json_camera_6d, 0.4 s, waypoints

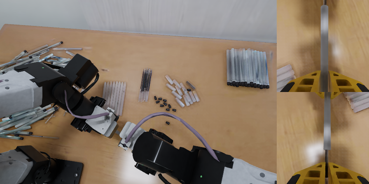R 0 151 489, -49 3 87, 49 -81 31, 2. L -97 103 522, 48 57 67, -50 80 -33, 8. Camera 554, -8 -40 -91
{"right": {"position": [0.000, 0.151, 0.489], "rotation": [-0.715, -0.581, -0.389, 0.495, -0.814, 0.305], "gripper": 0.002}, "left": {"position": [-0.097, 0.103, 0.522], "rotation": [0.720, 0.174, -0.672, -0.498, 0.803, -0.326], "gripper": 0.008}}

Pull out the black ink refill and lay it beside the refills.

{"right": {"position": [0.031, 0.164, 0.477], "rotation": [-0.714, -0.582, -0.389, 0.494, -0.813, 0.309], "gripper": 0.000}, "left": {"position": [-0.127, 0.087, 0.534], "rotation": [0.721, 0.170, -0.672, -0.497, 0.803, -0.330], "gripper": 0.000}}
